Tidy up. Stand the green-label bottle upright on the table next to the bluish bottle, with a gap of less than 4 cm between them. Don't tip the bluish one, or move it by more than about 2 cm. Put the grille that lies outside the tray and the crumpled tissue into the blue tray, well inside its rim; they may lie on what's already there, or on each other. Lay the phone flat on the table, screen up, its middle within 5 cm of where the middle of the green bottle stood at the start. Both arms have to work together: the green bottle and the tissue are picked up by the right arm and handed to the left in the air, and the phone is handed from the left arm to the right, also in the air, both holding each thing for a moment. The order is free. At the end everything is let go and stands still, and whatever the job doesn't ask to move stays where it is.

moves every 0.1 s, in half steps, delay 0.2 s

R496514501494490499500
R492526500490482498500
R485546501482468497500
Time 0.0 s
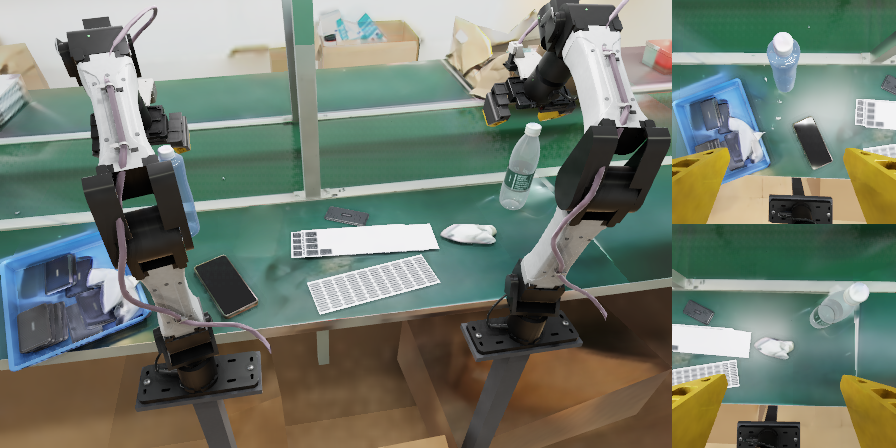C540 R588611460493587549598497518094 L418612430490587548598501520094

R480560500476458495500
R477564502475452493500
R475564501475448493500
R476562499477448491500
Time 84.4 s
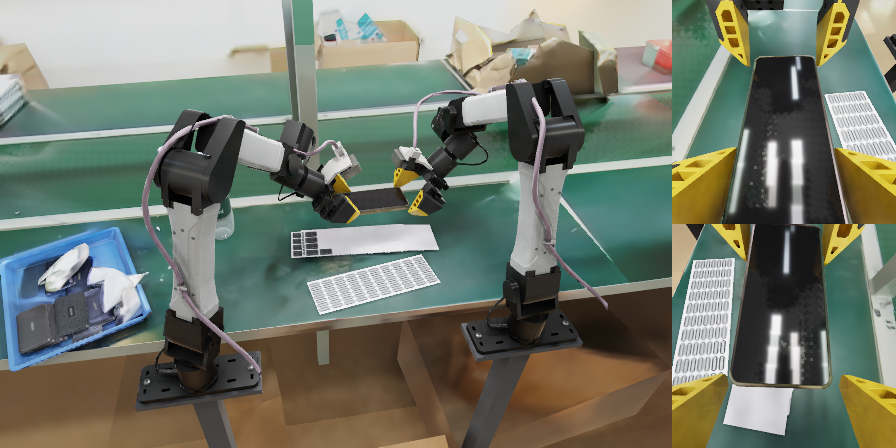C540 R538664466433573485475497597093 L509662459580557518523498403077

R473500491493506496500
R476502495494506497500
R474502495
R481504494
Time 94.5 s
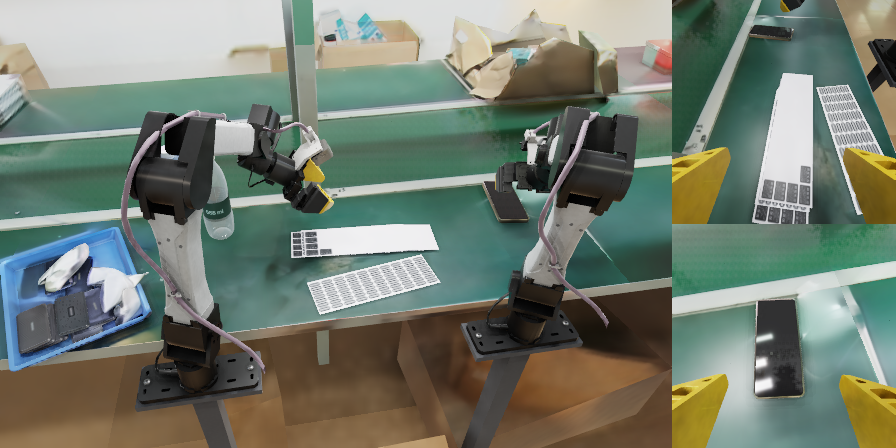C540 R612665481503572569600499497093 L495652456580557518523498403093

hold
hold
hold
hold
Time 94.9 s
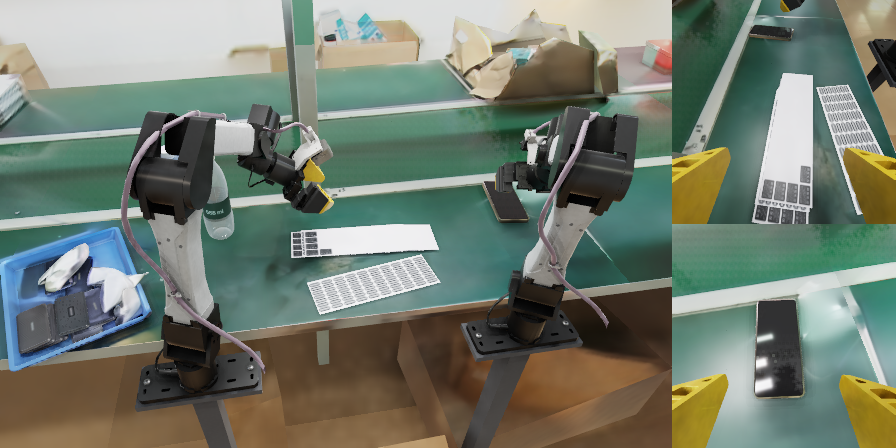C540 R612665481502572569600499498093 L495652456580557518523498403093

hold
hold
hold
hold
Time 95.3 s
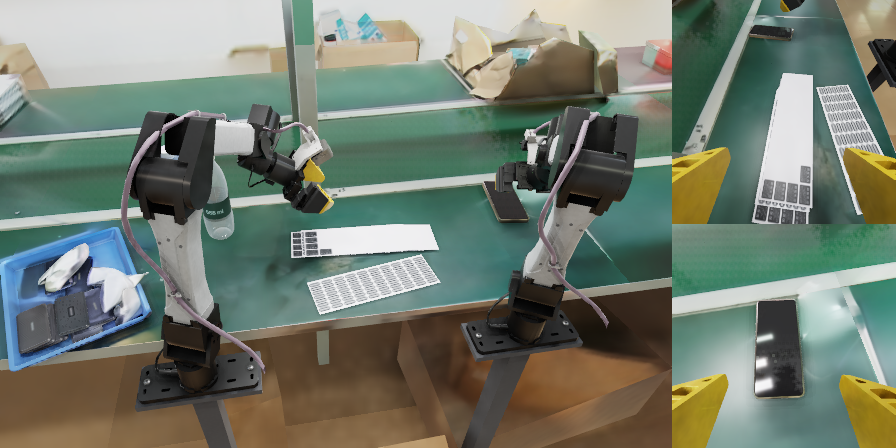C540 R612665481502572569600499498093 L495652456580557518523498403093

hold
hold
hold
hold
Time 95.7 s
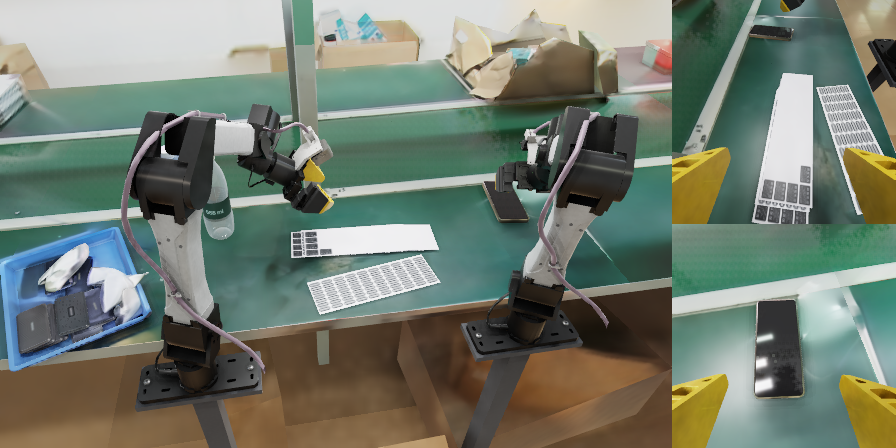C540 R612665481502572569600499498093 L495652456580557518523498403093

done
